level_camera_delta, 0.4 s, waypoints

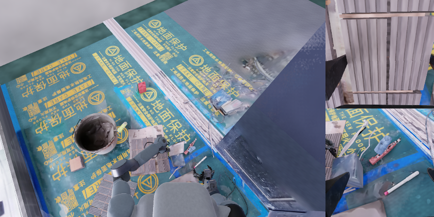R 248 1298 232, -14 61 78, 99 2 16, 101. L -34 1512 379, 0 100 0, 99 0 17, 97. Camera 1520, -2 88 48, 100 2 0

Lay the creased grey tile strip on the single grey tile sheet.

L498469499500500501459
